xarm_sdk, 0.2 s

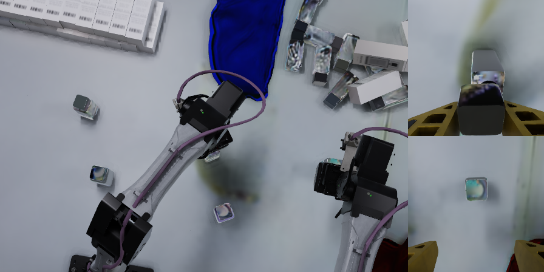R 299 -259 188, 24 -4 -97, -2 -100 4, 66. L 333 41 120, -1 -1 -100, 58 -82 0, 31. Camera 146 10 1259, 18 3 -98, 17 -98 0
right.set_servo_cartesian([299.2, -258.7, 187.6, 177.6, -13.9, -0.6])
right.set_gripper_position(590)
left.set_servo_cartesian([333.3, 40.9, 119.9, -179.8, 0.9, 35.2])
left.set_gripper_position(279)

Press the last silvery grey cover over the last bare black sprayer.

right.set_gripper_position(597)
left.set_servo_cartesian([333.6, 31.0, 121.9, -180.0, 0.7, 34.5])
left.set_gripper_position(0)
